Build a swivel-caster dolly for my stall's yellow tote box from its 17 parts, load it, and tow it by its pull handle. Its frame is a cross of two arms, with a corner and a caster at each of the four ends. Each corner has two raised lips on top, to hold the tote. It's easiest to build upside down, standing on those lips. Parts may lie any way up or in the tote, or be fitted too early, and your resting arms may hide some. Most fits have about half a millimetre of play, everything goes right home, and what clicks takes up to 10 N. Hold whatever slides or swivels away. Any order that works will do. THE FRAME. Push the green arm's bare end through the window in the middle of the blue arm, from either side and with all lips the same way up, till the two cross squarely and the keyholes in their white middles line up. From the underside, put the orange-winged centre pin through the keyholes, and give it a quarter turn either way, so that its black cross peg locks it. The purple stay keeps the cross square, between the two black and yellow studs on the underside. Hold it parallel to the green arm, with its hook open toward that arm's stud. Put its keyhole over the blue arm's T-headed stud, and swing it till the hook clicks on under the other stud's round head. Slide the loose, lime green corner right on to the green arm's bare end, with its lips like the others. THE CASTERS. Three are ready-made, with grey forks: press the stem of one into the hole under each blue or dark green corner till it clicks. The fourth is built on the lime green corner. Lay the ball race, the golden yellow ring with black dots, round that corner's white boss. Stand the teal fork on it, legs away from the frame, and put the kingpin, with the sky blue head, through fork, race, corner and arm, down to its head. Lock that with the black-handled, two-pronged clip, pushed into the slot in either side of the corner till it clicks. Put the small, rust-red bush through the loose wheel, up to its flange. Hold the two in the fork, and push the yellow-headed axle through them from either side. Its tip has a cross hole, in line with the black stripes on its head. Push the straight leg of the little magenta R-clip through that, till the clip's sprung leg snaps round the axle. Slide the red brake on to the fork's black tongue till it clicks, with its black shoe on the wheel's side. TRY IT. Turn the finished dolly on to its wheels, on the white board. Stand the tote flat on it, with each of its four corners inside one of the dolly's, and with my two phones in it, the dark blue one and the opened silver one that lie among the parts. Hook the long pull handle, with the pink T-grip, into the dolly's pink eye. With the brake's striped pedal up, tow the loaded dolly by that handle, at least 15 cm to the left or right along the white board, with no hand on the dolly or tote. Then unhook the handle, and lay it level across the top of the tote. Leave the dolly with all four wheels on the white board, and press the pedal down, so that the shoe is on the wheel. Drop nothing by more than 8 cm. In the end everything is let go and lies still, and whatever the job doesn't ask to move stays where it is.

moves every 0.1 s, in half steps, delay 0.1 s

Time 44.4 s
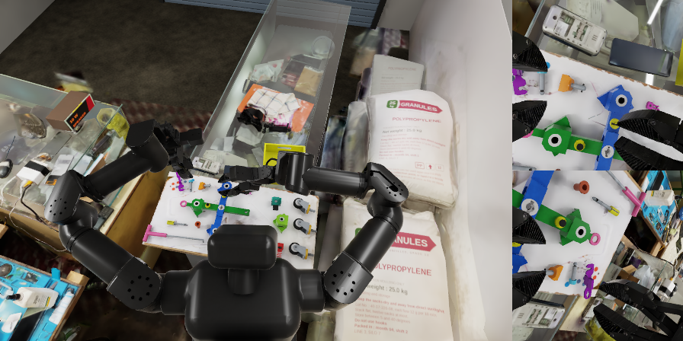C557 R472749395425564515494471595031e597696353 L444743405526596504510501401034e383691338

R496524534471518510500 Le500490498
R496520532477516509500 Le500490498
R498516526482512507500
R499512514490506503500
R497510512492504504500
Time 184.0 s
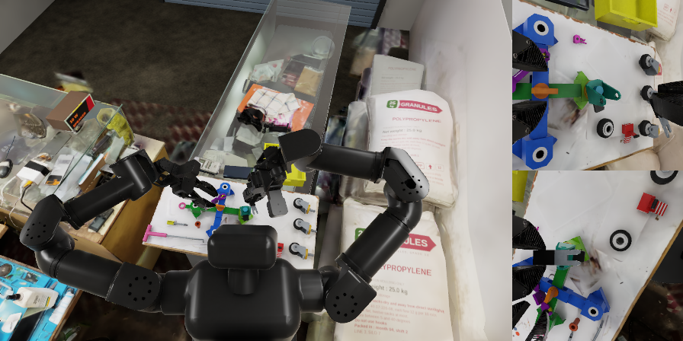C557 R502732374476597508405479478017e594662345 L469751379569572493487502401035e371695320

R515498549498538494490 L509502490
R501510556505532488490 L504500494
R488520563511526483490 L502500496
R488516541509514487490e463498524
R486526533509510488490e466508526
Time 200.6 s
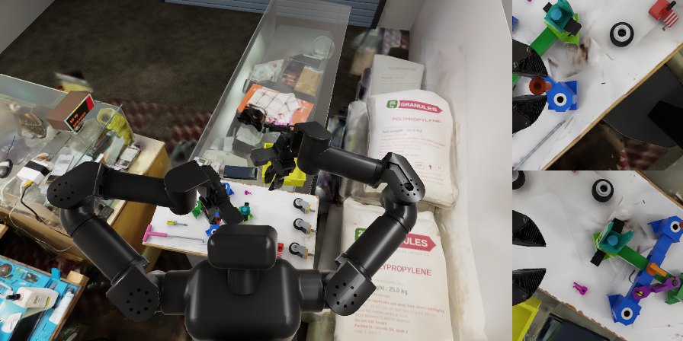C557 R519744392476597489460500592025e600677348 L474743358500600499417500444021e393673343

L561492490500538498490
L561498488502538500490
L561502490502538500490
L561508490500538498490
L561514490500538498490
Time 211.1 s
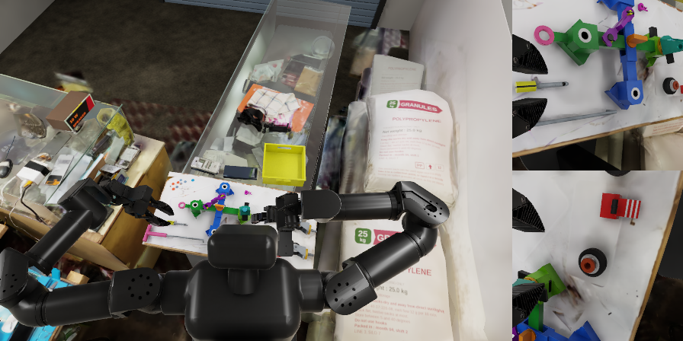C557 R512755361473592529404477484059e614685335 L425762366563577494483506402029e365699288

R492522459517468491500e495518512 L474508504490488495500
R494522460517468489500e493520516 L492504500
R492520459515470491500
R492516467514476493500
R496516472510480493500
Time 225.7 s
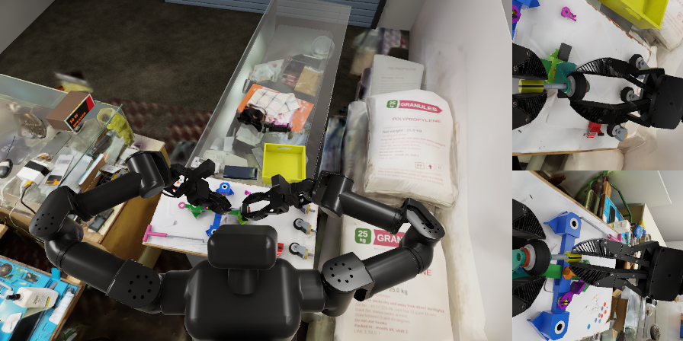C557 R494752372414550497496500600043e620705326 L483750371571569489506478403015e375694328

L512500499
L514502501
L514502501
L514500499
L514500499
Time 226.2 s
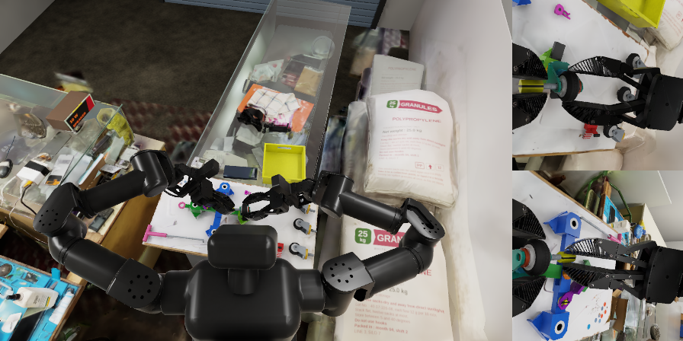C557 R494752372414550497496500600043e620705326 L486750371571569489506478403015e377694330

L512500501
L514502501
L516502499
L512500499
L512500501
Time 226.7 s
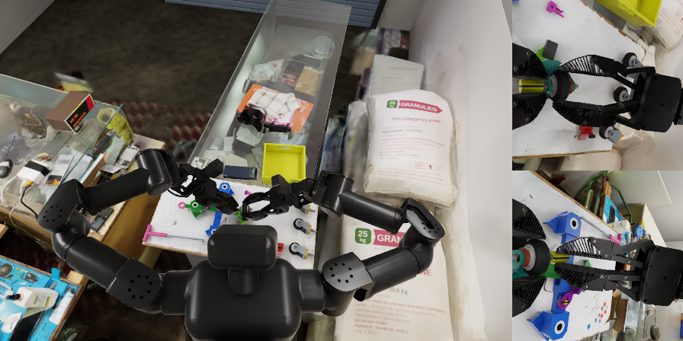C557 R494752372414550497496500600043e620705326 L489750371571569489506478403015e378694333

L514500501
L514500499
L508502498
L500500500
hold
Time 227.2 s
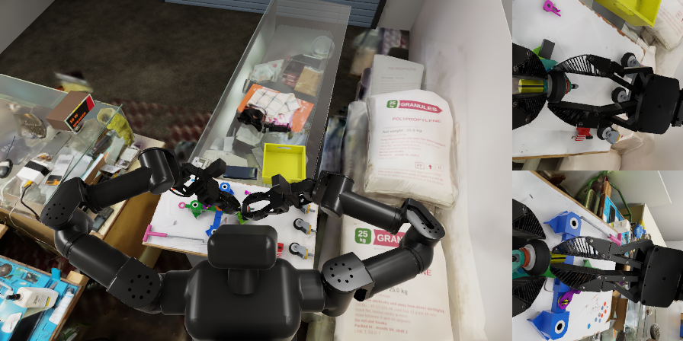C557 R495752372414550497496500600043e620705326 L490750371571569489506478403015e379694334

hold
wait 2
R500500500500500500514
R500500500500500500509
R500500500500500500507
hold
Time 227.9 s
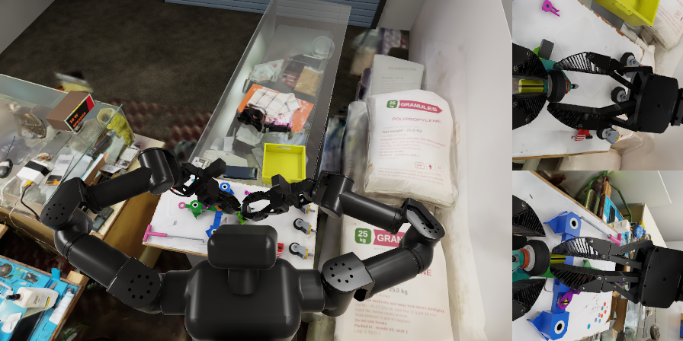C557 R494752372414550497496500600050e620704325 L490750371571569489506478403015e379694334

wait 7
R526484502
R554468501
R543454513514496499496
R519452515526488498500
R503462512532482496495
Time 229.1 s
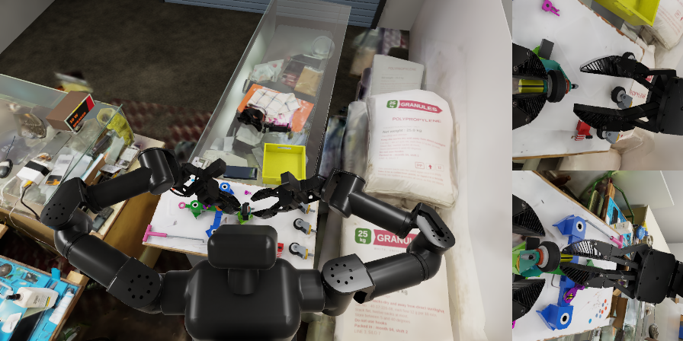C557 R502746373415552497491492599048e623701321 L490750371571569489506478403015e379694334

R501476514534482494500
R497484512534480496500
R495488512532480496500
R497492516530480494495
R495494516532478494495
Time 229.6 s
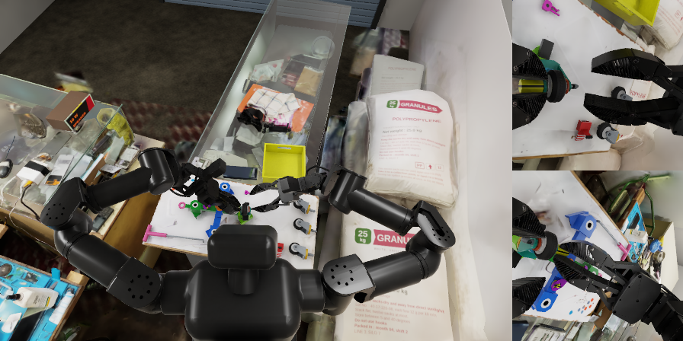C557 R502742376418557498475466590045e622701322 L490750371571569489506478403015e379694334

R495494516532478494494
R497496514530480494500
R497498514530480494500
R499500514530478494500
R497500514528476494500
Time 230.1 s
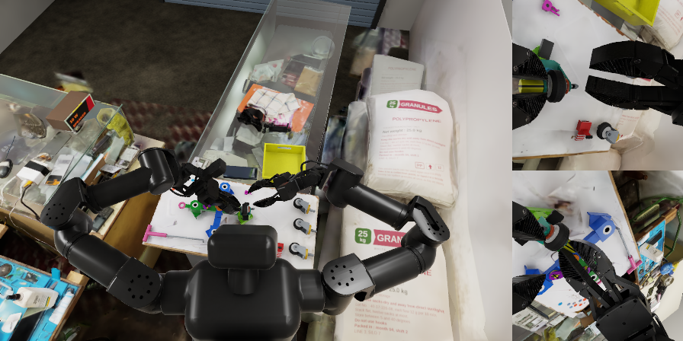C557 R501742380422563500454442567039e620701327 L490750371571569489506478403015e379694334

R497500514528478494500
R497500514528478494500e487514519
R499502514529476492500e487514519
R497502516528476494500
R497502516528476494500
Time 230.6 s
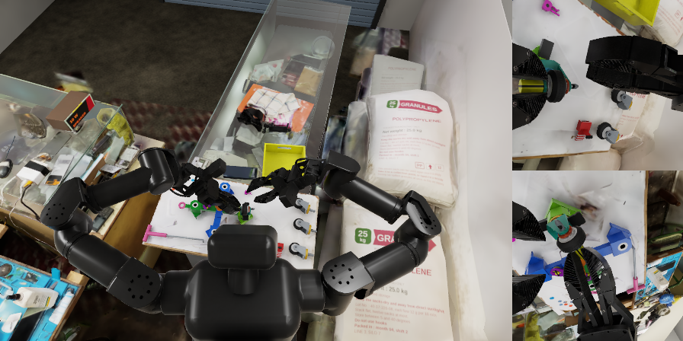C557 R501743383426567501439432541039e617703332 L490750371571569489506478403015e379694334

R499502516528476494494
R497500516528476494494
R497500518528474494495
R497500518528474494500
R497502518528476494500
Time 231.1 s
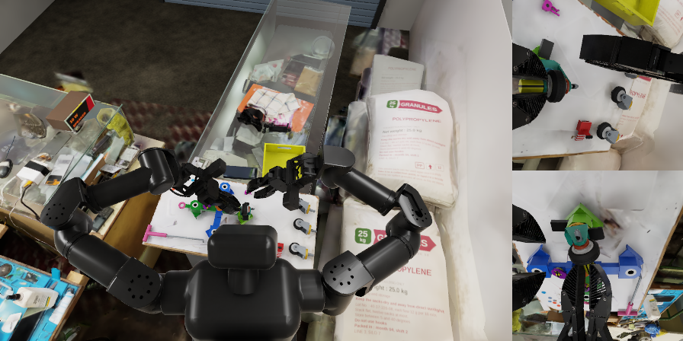C557 R500745386431572502428431503033e612704339 L490750371571569489506478403015e379694334

R497502516527474492500
R497502516527474492500
R497500518526474494500
R497502516526472494500
R497502518527472492500
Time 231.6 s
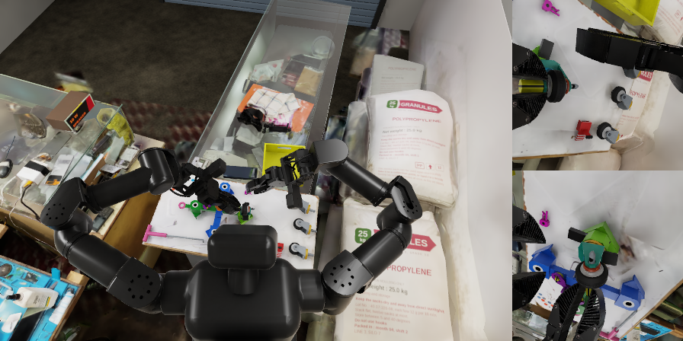C557 R500747390436577504426440468033e606703345 L490750371571569489506478403015e379694334

R495502516525472491495
R495504516524472493495
R495506516524472493500e471508522
R495504516525472491500
R493506514522472493500
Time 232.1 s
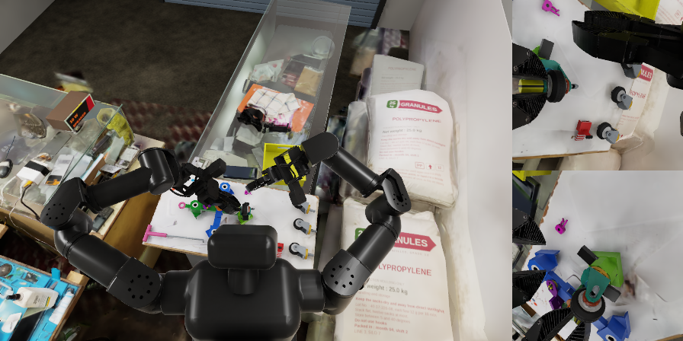C557 R500750393442581506435458437029e599703351 L490750371571569489506478403015e379694334

R495506514522472493500
R497510512521470491500
R493510512521470491500
R493510512520470493500e485494511
R494512508520468493500e496484506
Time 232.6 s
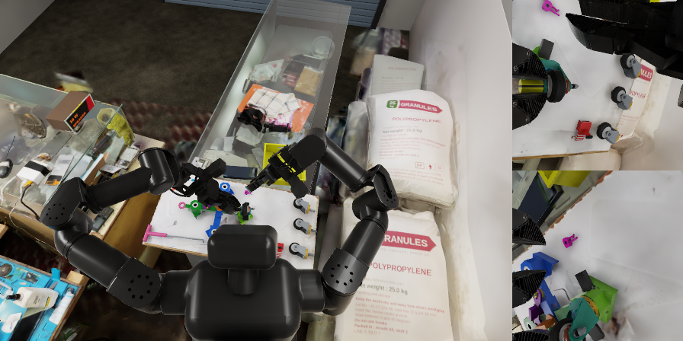C557 R499754397446584507453476415029e592705356 L490750371571569489506478403015e379694334

R497516510523468489500
R496520508521470489500
R496512500512482495500
R498512498506488496500e510470497
R502516504506490496500e510466497
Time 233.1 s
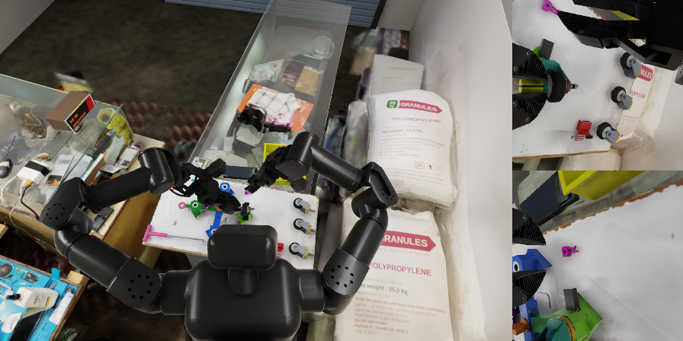C557 R497758399449586508471492405029e592703356 L490750371571569489506478403015e379694334

R508518506508490494500
R504516502506490496500
R502514502504492496500
R500514502504492496500
R500512502506492496500e502486500
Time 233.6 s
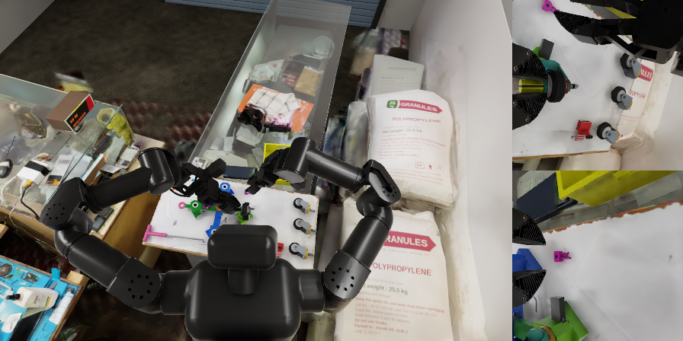C557 R498762400451587509478497403029e593699356 L490750371571569489506478403015e379694334

R498506500e502486500
hold
hold
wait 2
R494512502
R490524501
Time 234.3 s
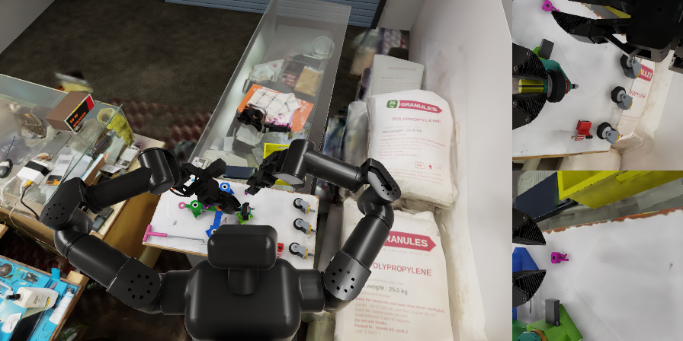C557 R498763401452587510481500402029e593698356 L490750371571569489506478403015e379694334

R488528499
R490522501
R492518502
R494516502
R494516502
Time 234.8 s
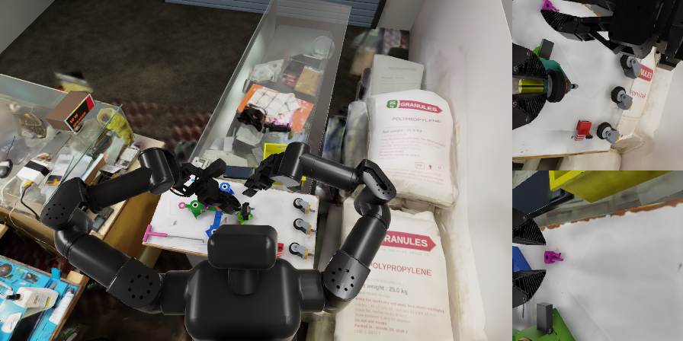C557 R495769401452587509481500402029e591700357 L490750371571569489506478403015e379694334

R492514502
R494510502
R496508502
R496508502
R498506502500500502471
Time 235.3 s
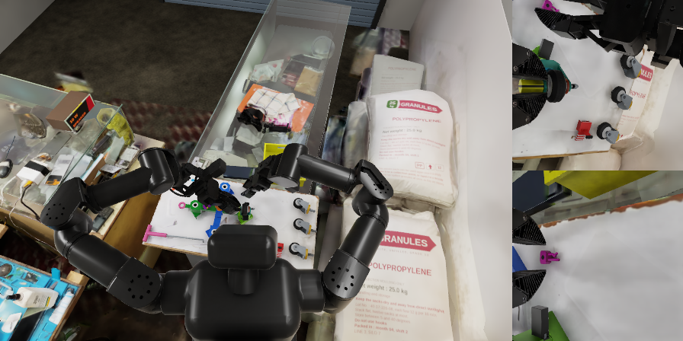C557 R494771401452587509481500402029e590701357 L490750371571569489506478403015e379694334

R500504502500500502471
R502504500500500500481
R502504498500500500485
R502504500500500500485
R502504500500500500485
